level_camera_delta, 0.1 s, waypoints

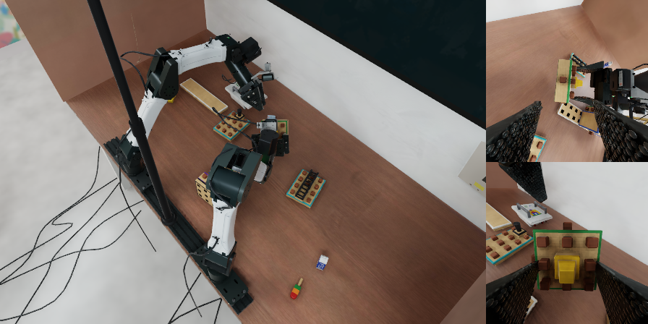R 111 943 799, 25 36 90, 96 -20 -18, 77. L 67 871 887, 56 64 -52, -18 -52 -83, 75. Camera 1070, 0 81 59, 100 0 0

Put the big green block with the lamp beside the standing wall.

R494488504505496499459 L510507488496505497501
